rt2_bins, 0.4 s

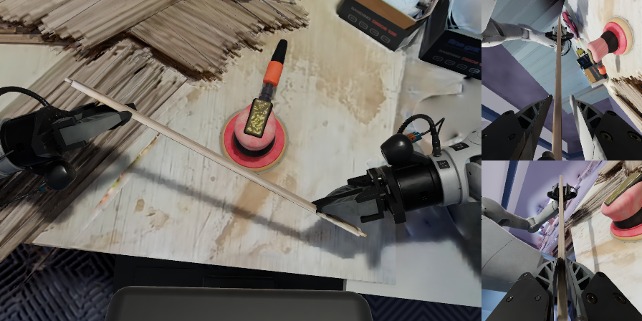R 193 -114 134, -24 96 -16, 55 0 -84, 11. L 303 159 204, 25 -96 16, 55 0 -84, 35. Camera 110 -3 815, 21 1 -98, 3 -100 0

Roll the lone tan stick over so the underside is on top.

0 128 128 128 128 128 128 255 128 127 129 128 128 127 255
